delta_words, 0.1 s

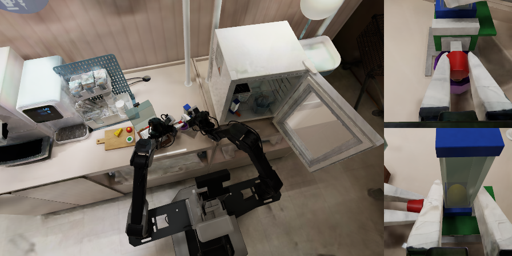R -26 1016 581, -56 41 72, 79 0 62, 30. L -70 1068 547, 73 34 59, 63 0 -78, 22. Camera 1136, 0 90 43, 100 0 0

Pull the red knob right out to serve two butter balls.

R right 0 tipaway 0 close 18 L left 17 down 1 near 14 tipaway 0 close 17
